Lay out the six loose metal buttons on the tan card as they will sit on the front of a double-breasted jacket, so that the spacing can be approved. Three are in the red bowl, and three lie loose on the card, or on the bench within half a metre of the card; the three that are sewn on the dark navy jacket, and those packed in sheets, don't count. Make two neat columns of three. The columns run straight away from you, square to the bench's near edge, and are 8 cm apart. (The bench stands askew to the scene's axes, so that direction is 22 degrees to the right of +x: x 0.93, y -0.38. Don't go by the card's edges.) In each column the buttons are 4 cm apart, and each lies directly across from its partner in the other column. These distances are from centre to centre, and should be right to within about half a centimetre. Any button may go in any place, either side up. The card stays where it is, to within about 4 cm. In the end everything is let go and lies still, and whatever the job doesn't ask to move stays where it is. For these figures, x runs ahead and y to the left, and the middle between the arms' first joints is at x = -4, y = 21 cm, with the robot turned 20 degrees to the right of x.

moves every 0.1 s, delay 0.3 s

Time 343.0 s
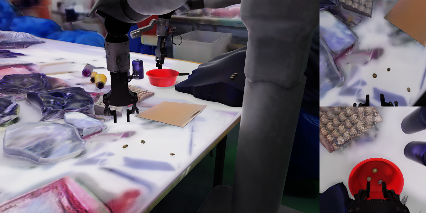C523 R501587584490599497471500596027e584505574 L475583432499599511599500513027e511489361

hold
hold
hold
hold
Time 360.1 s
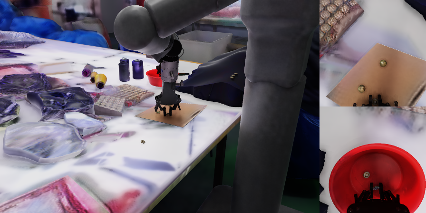C523 R508607590494599491416500554013e574500569 L508607494498598519599500513013e491518408

L500500502
L500500504
L500500503
Le497494504
Le497494503
hold
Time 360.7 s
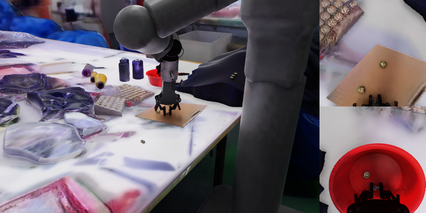C523 R508607590494599491416500554013e574500569 L508607495498598519599500512013e491518409

R501494500500500500495 L500500500500500500514
R501487500500500500505
R499468499 L500499500500500499509
R498453498 L500498500e494489505
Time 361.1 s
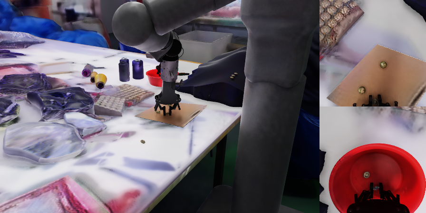C523 R508607590495599491416501554013e575498570 L508607494497598519599500512017e490516410

R498454486500503501500 L498493500e493485504
R500462473500506501500 L497488499
R503478452500510501500 L496477490500499501500
R504489440500513502500 L493469480499498500500
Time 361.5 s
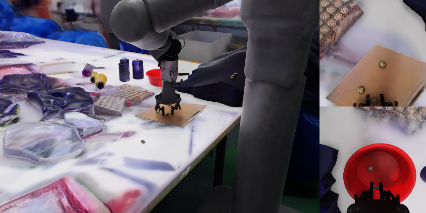C523 R509593587496600492418501557013e580490574 L508606494498598519599499513026e489514409

R508498431499515501500e515513507 L485471463499493500500
R508501430499517501500e511527504 L479477449498488500500e505471450
R509504426498518501500 L477488439497485499500e512473446
R509503428498518500500 L476494437496484500500
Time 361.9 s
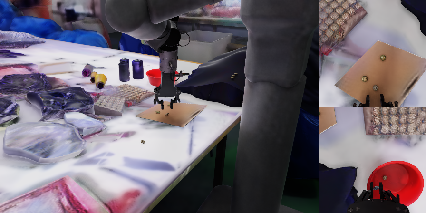C523 R512588566493600495431499573013e585487578 L505596486498598517599499517026e489507401

R509505427498516500500 L479500435496485499500
R509505426499516500500 L479502437497486499500
R512510422500517500500e473518480 L483506445497491499500
R516517413500517499500e464517473 L487508454498495499500
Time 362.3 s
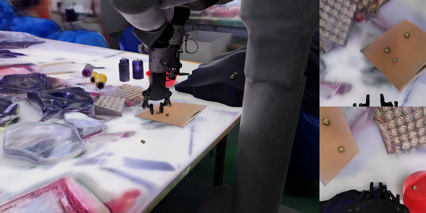C523 R514590542491599495450500587013e587498577 L497592464496599513594499535026e494499383

R518527427502512497500e466518472 L493510471
R517534446502506496500e473521473 L496511483
R508529475 L500507494
R500521497 L501503496
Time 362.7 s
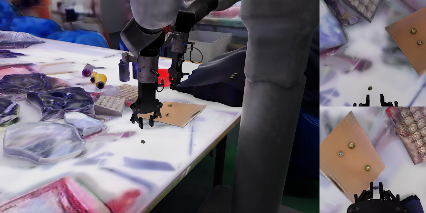C523 R517596514489599496470500595013e579506571 L490595444495599509589500546026e503494369

R500514500 L501500499
R500509499
R498504500
R498501500e497495500
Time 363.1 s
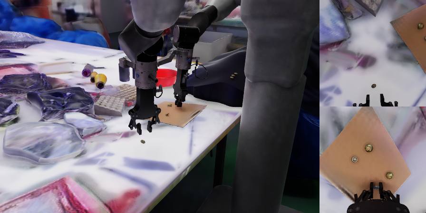C523 R519605508491600497470500595013e574511565 L489597442495599509589500546026e504493368

Re497495500
R497498501
R498498501
R498498501
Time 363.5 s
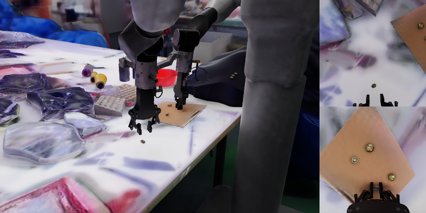C523 R519607508491600496470501595013e574512565 L489597442496599509589500546026e504493368

R498499500
hold
hold
hold
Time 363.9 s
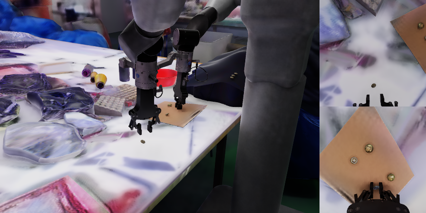C523 R519607508491600497470500595013e574511565 L490597442496600509589500546026e504493368

hold
R500500500500500500514 L498505503
L496510506
R500499500500500500510 L496519508
L496525508
R500494501 L499521504
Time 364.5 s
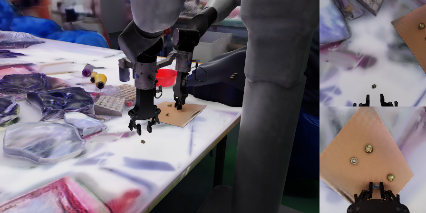C523 R519607508491600497470500595020e574511565 L489598443496599509589500546026e503494369

R500489501e498488504 L500515501
R498478509e501481509 L500510500500501500495
R497470517501501501500 L501507500500501500495
R494469536501509501500 L501504501500500500492
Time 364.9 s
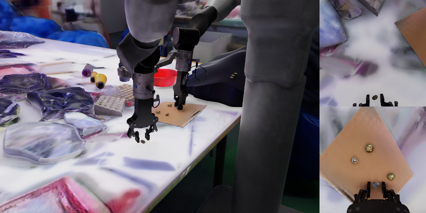C523 R519605507491600496470501595025e574509566 L488606445496599509589500546026e500497373

R491472549500516501500 L500503501500500500494
R490481559501522501500 L500502500500500500490
R490487559501525501500 L500502500500500500492
R491492558500527501500 L500501501500500500495
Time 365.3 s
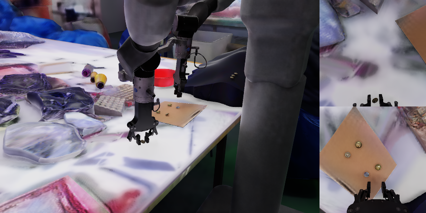C523 R518594520491600497482501598025e578502572 L488608445495599509589500546018e499498374

R491494556500527501500
R492496557501526500500
R492495559501526500500e515507505
R491495561501523500500e514510504 L500501500500500500506
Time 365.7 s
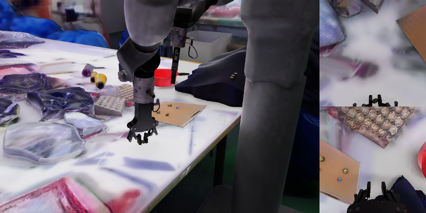C523 R515590540490599501515501599025e586498577 L488608445496599509589500546013e499498374

R493498559499521500500
R494500550499512500500
R495502542500504500500
R497504526e501510498
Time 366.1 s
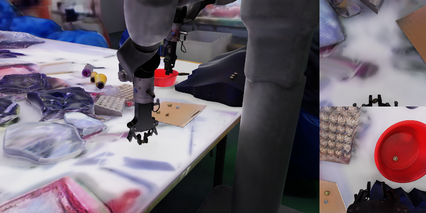C523 R511588567491599505551500586025e591499579 L488608445495599509589500546013e499498374

R498506514e501512498
R500506502
R500502500
hold
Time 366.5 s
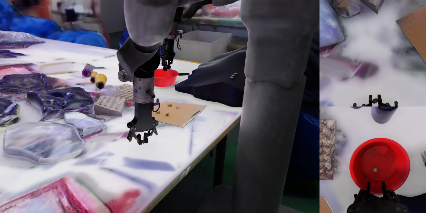C523 R510589580491599506554500584025e591501579 L488608445495599509589500546013e499498374

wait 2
R498504500 L500494500
R496509502 L500487500
R496521502 L504472509
R496530502 L509462517500501501500
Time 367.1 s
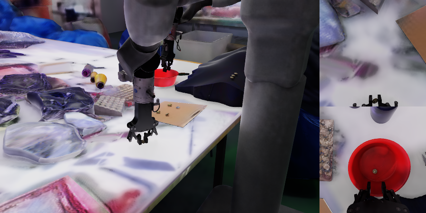C523 R509591580491599506554500584025e590503578 L488608445496600509589499546013e499498374

R499531500e494521490 L519467536501505501500
R501528500e497520491 L528475550501507501500
R501521498 L536486559501509500500
R501513499 L537494562502509501500
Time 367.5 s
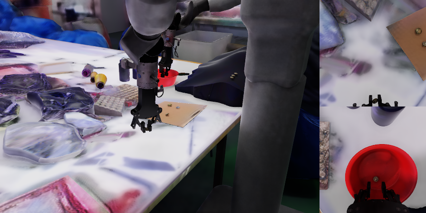C523 R507600582491599507554499584025e588507575 L492596451496600508589500545013e497497377

R501507500500500500495 L537503560501509501500
R501506499500500500495 L537510558501508500500
R501505500500500500492 L529520543500506499500
R501504500500500500495 L520527528500504500500
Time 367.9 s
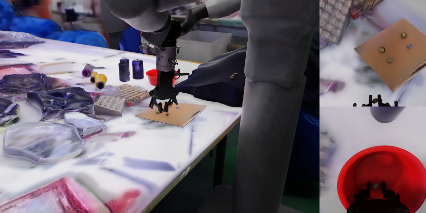C523 R507606581491599505554500584024e587511573 L507593475496599509594501535013e490504395

R501502500500500500490 L509526512
R501502500500500500492 L506522502
R501502500500500500495 L501515499
L501510500
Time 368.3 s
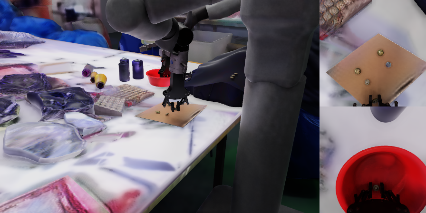C523 R507607581491599505554501584015e586512573 L516602488496599510596500529013e488511412

L500505500
hold
R501501500500500499506
hold
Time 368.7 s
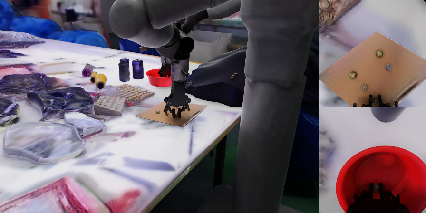C523 R507607581491599505554501584013e586512573 L516607488497599510596500529013e489514413

hold
hold
hold
L500499500
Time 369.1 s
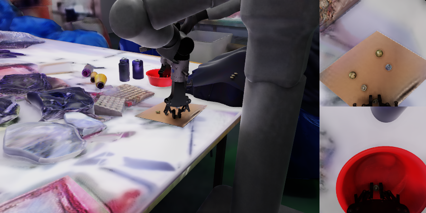C523 R507607581491599505554501584013e586512573 L516607488497599510596500529013e489514413

L499499501
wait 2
R501494500 L499500500500499500514
R501487500
R499469499 L499499500500500500509
R498454498 L499498500
R499455486501495502500 L499493500
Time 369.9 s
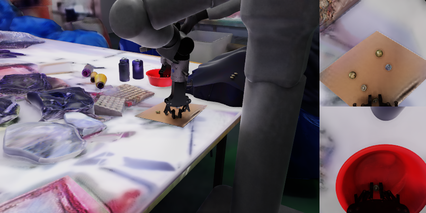C523 R508606581492600505554500584013e587510574 L516607488497599510596500530024e489514413

R503462474501491502500 L499488500
R509479455500485501500 L492476495500499500500
R512491444500481501500 L485466489501498500500
R515501435499478500500 L467465479503491502500
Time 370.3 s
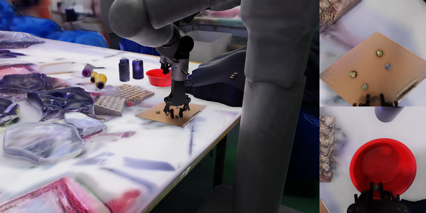C523 R509592576492600505551499586013e590506577 L516605488497599510595500530026e489512412

R516504435500476500500 L455468470504486503500
R517504433500474500500 L448476463505482504500
R517504432499474500500 L448482462506480504500
R517505433499476500500 L447487460505481503500
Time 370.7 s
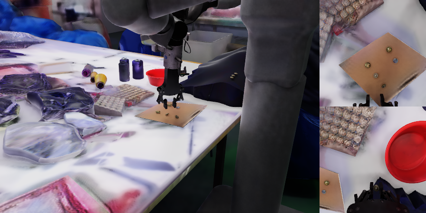C523 R515589550490599503521499598013e592506577 L504592480494599512592500540026e489504399

R517506432499477500500e476498489 L446488460505482503500
R516511434500480500500e471499485 L452490464503488503500
R514514439501483501500 L459491469501493502500
R511522454500490500500 L472494479500497500500
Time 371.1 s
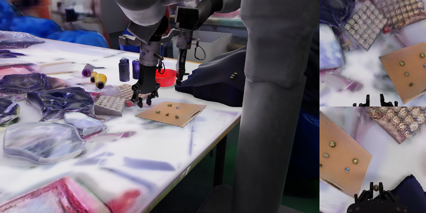C523 R522592522491600498486501599013e586509574 L483586465486598518578500563026e495497380

R509528468499496500500 L481496486
R505526486e493509490 L492498494
R503521494e495504494 L497499497
R498512501 L499499500
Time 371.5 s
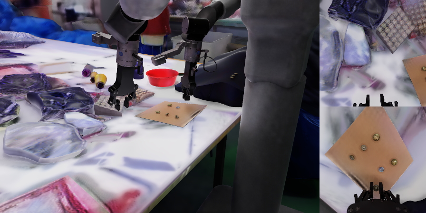C523 R526599504490599497471499596013e578512568 L471583456485597518574500567026e500493372

R499508500
R500504499
hold
hold
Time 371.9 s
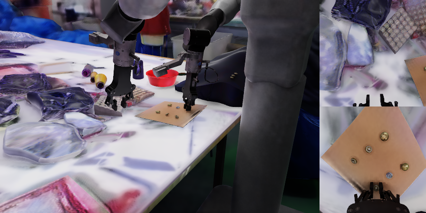C523 R527607502490599497470500595013e577515565 L470583455484597517574500567026e500493371

hold
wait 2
R499499500500500500514
hold
hold
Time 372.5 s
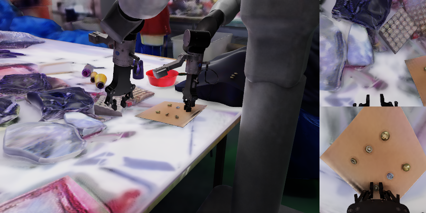C523 R527607502490599497470500595013e577516565 L470583455484597517574500567026e500493371

R499500500500500500492
R499500500500500500491
R500499500500500500494
hold
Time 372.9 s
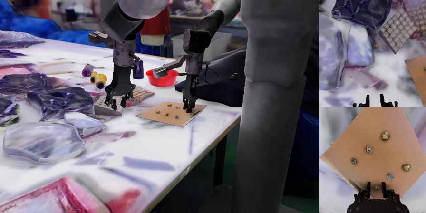C523 R527607502490599497470500595024e577516565 L470583455484597518574500567026e500493371

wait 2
R500499500500500500509
R500499500500500500509
R500494500500500500506
R500490500
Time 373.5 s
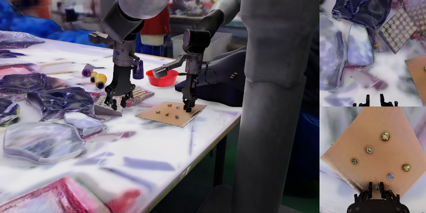C523 R527607502490599497470500595020e577515565 L470583455484597518574500567026e500493371

R499477500
R499467501
R497463501
R497463501e492469507
